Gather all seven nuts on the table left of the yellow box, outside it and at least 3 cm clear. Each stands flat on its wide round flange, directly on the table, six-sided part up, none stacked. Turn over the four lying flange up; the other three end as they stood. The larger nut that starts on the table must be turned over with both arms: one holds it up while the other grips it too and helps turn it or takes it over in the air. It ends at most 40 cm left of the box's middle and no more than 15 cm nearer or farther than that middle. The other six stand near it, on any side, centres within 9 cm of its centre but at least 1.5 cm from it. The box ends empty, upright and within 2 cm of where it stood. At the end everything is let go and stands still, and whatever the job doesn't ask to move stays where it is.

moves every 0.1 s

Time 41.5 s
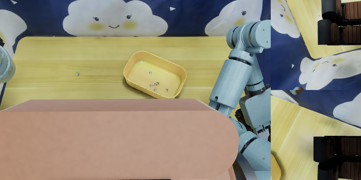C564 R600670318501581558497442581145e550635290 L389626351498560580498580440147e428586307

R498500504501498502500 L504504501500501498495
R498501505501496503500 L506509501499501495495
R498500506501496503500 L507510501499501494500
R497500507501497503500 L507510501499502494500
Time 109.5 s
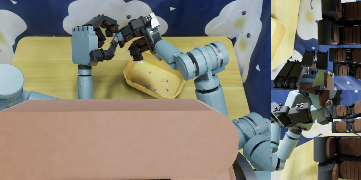C564 R486642365405510470509418444020e562651286 L485639367581543541474463589008e416629309

hold
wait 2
R499500501
R498499501
R497500501
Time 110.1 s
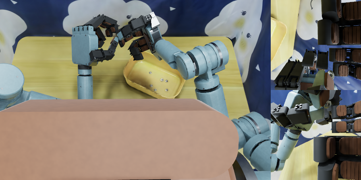C564 R486642366405510470509418444020e562651287 L485639367581543541474463589008e416629309

R497500501
R498499501
R498499501500499501500
hold
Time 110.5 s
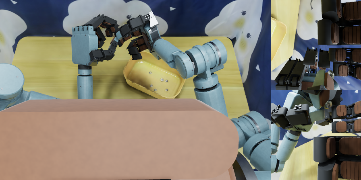C564 R484641366405509469510418444020e561650287 L485639367581543541474463589008e416629309

hold
hold
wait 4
R500500500500500500495
R500500500500500500495
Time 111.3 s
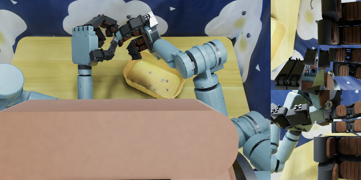C564 R484641366405509469510418444019e561650287 L485639367581543541474463589008e416629309

hold
hold
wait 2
R500500500500500500493
R500500500500500500493
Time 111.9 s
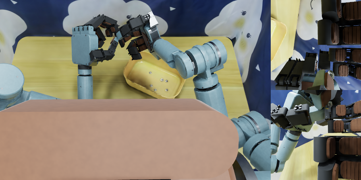C564 R484641366405509469510418444010e561650287 L485639367581543541474463589008e416629309

hold
hold
hold
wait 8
L500500500500500500510
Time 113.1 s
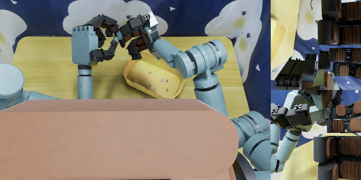C564 R484641366405509469510418444009e561650287 L485639367581543541474463589008e416629309

L499500500500500500510
L499499500500500500506
L498499500
L496499499
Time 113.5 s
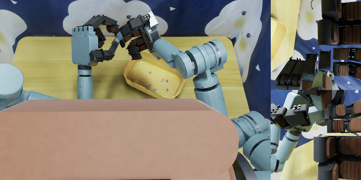C564 R484641366405509469510418444008e561650287 L485639367581543540475464590018e416629309

L495499499
L496499499
L496499499
L495499500
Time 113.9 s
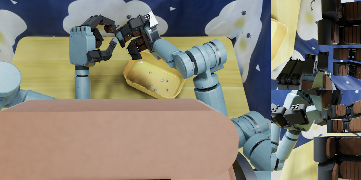C564 R484641366405509469510418444008e561650287 L483638367581543540474464590018e415628310

L495499500
L496499499
L496499500
L497499500
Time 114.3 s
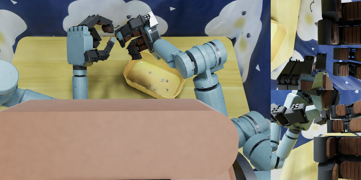C564 R484641366405509469510418444008e561650287 L482638366581543540474464590018e413628310

L497499500
L497499500
L497499499
L497499499
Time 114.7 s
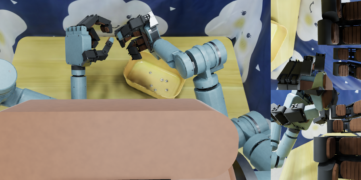C564 R484641366405509469510418444008e561650287 L480638366581543540474464590018e412627311

L498499500
L498499500
L497500500
L497500500
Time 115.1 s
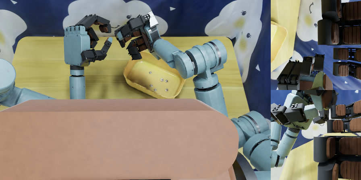C564 R484641366405509469510418444008e561650287 L479638366581543540474464590018e412627311

L497499499e502495502
L497499499e502495502
hold
hold
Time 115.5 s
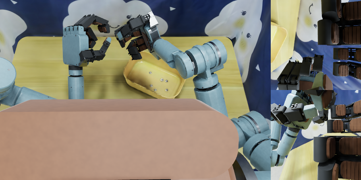C564 R484641366405509469510418444008e562650287 L479637366581543540474464590018e411625312

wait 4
R502502500501500499500 L497505503499502504500
R503503500502499498500 L494510505497503507500
R503504500 L493510506497503508500
R503503500501499499500 L495508505498503507500
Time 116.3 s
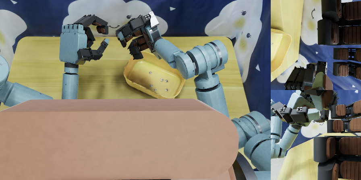C564 R485642366406511468510419442008e563651287 L477641368578552535482465592018e407622314

R502504499502498498500 L497508505498503507500
R501505499503498497500 L498511506497504507500
R500505498504498497500 L498511508497505507500
R500504498503498498500 L498509506498504507500
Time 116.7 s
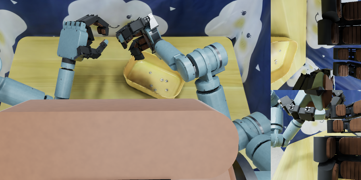C564 R486644365407517466509422438008e565652287 L476646370574561528492467594018e403618315

R499505498503498497500 L498509506499504507500
R497506498504497497500 L500510507498505507500
R497506498505497497500 L500511508498505507500
R498506498504498496500 L499509507498504506500
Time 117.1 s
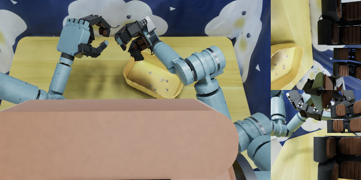C564 R484646364410523463508426434008e566654286 L476650373569570520502470595018e401615316

R497506497503497496500 L498509507498503507500
R497505497504497497500 L497510508498504507500
R497506498505497497500 L497510508498504508500
R497506498504497497500 L497509507498503507500
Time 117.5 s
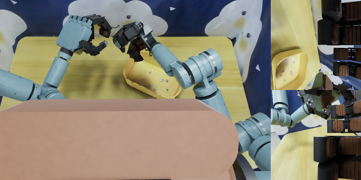C564 R483648363413530461507430429008e568655286 L475655376561578513511475596018e399611317

R498505498503498497500 L496508507497502507500
R497505497504497496500 L494509508497501508500
R497506497505497496500 L494508508497502508500
R498506498504498497500 L494508507497502508500
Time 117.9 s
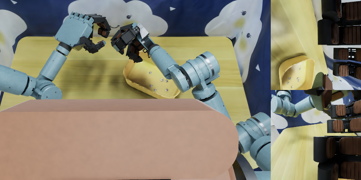C564 R482650362416537460507434425008e569655286 L473659379552585508517481597018e397606318

R498506498504497497500 L492506507497500507500
R497505498504497496500 L490506507497499507500
R497506497504498496500 L490505507497499507500
R497505497504497497500 L490505507496499507500
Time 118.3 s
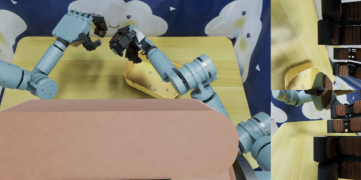C564 R480653361420544459507439421008e571656286 L468662382542591503517489598018e397600318

R499503499502498498500 L494503504498500504500
R499503499502499498500 L493501502499499504500
R497505498503498497500 L488502502497497506500
R497505498503498497500 L487501503497496505500
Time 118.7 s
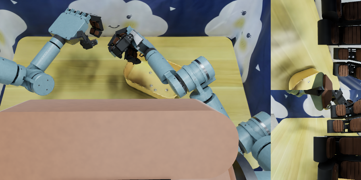C564 R479655360423549458507442419008e571657286 L464663383535594501515494599018e396595318

R498504498504498498500 L488501503498497505500
R498504498503498498500 L490501502498498505500
R498505498502498497500 L488500501498497504500
R498504499503498497500 L487500499498496504500
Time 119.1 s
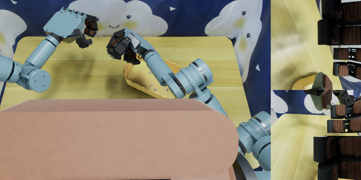C564 R478657359426554459507445417008e572657286 L459664384528596499511498599018e396590318

R498503499503498498500 L487500498499496505500e505487498
R498504498503498498500 L487500498499497504500
R499504498503498498500 L487500498498497504500
R499504499503498498500 L488500499498497504500
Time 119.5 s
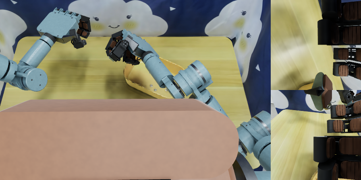C564 R478658358429557459508449414008e573657286 L453664383522597498506501600018e397585317

R498504499502498497500 L489500498500498504500
R498503498502498498500 L488500496500497505500
R498502498503499498500 L487500496500497505500
R499504499503499498500 L488500496500498504500
